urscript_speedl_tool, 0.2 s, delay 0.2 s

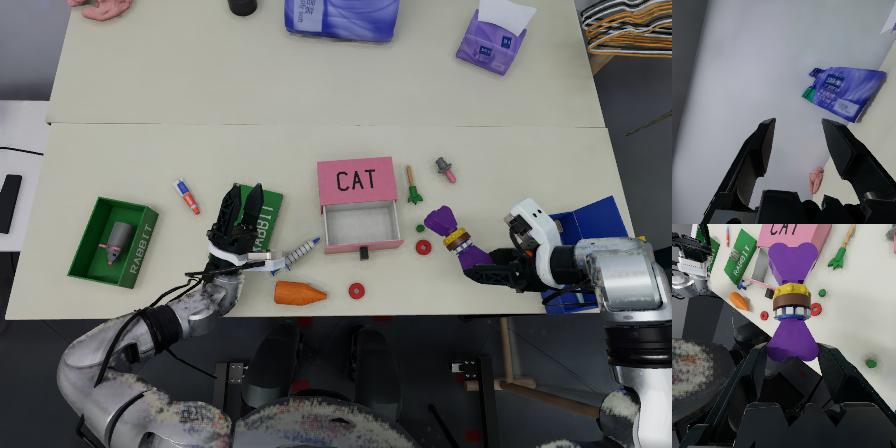R 236 541 90, -58 80 11, 75 48 47, 51. L -118 527 200, 33 -46 82, 38 86 33, 51. Camera 691, 3 96 27, 100 -3 0

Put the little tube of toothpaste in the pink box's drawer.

speedl(in_tool([-0.065, 0.095, -0.040, -0.43, -0.10, 0.07]), a=5) # right
rq_move(224) # right
speedl(in_tool([-0.031, 0.007, -0.006, 0.01, -0.39, -0.21]), a=5) # left
rq_move(113) # left
